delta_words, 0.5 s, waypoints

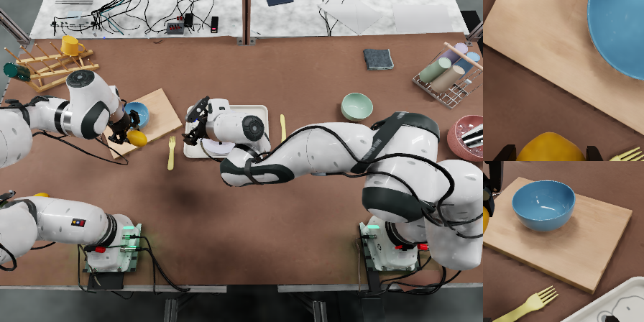R -198 830 451, -64 67 38, 52 0 86, 80. L -436 886 445, -3 100 3, 50 -1 86, 52. Camera 1040, -1 93 36, 100 1 0

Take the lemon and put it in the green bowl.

R right 1 near 1 tipaway 0 close 1 L right 97 up 5 away 35 tipnear 2 tipright 2 close 40
